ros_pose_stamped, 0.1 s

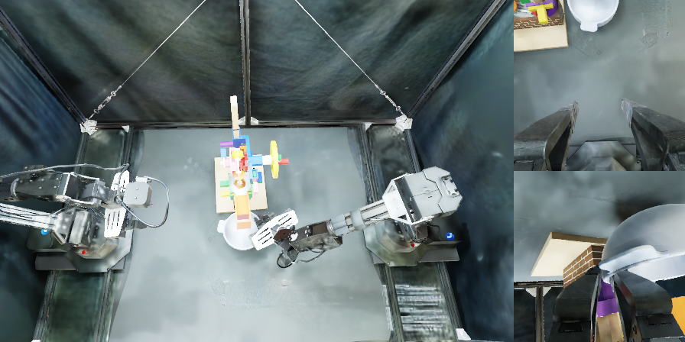R 41 -31 69, 48 44 -76, -56 82 12, 4. L 0 246 259, 0 -51 -86, -100 1 -1, 44. Camera -251 -6 1043, 43 -2 -90, -2 -100 2
right_pose: {position: {x: 0.0415, y: -0.0307, z: 0.0693}, orientation: {x: -0.258, y: 0.901, z: 0.154, w: 0.313}}
right_gripper: {position: 0.0037}
left_pose: {position: {x: -0.0004, y: 0.2456, z: 0.2594}, orientation: {x: 0.679, y: -0.685, z: 0.188, w: 0.184}}
left_gripper: {position: 0.0438}

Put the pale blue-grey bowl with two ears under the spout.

right_pose: {position: {x: 0.0470, y: -0.0344, z: 0.0572}, orientation: {x: -0.253, y: 0.906, z: 0.140, w: 0.310}}
right_gripper: {position: 0.0000}
left_pose: {position: {x: -0.0002, y: 0.2456, z: 0.2596}, orientation: {x: 0.679, y: -0.685, z: 0.188, w: 0.184}}
left_gripper: {position: 0.0449}
